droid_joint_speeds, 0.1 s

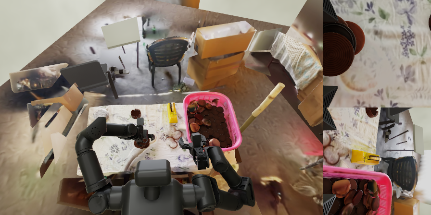R joints 7 -47 -26 -157 -125 60 -77, 375 -234 281, 82 11 -57, 15 -99 2, 108. L joints 60 159 38 -107 172 8 41, 458 78 68, 17 0 -98, -3 -100 -1, 108. Camera -130 -41 1348, 57 -2 -82, -4 -100 -1

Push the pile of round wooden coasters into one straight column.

[0.00, 0.00, 0.00, 0.00, 0.00, 0.00, 0.00, 0.00, 0.13, 0.03, -0.01, 0.17, 0.03, 0.10, -0.01, 0.00]
